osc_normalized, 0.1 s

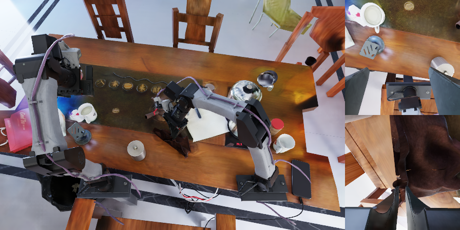R 196 41 98, -30 45 -84, 65 -55 -53, 9. L 270 384 320, 48 1 -88, 1 -100 0, 87. Camera -155 37 915, 49 1 -87, 0 -100 -1

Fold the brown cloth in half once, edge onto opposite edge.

[0.013, -0.010, -0.003, 0.016, 0.026, -0.007, 0.89, 0.000, 0.000, 0.000, 0.000, 0.000, 0.000, -1.00]
